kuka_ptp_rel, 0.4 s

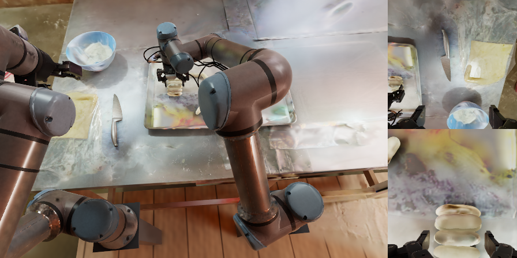R joints 111 -52 81 -118 -90 25, 610 65 40, 0 -1 -100, 6 100 -1, 78. L joints 72 -126 113 -102 -81 -14, 373 371 405, 46 2 -89, 1 100 3, 87. Camera -108 19 927, 47 -3 -88, -8 -100 -1

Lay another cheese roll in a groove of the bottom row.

R: PTP_REL {A1 -6.09, A2 -10.28, A3 13.36, A4 -3.04, A5 0.04, A6 5.44}
R: GRIP(78.1)
L: GRIP(87.5)
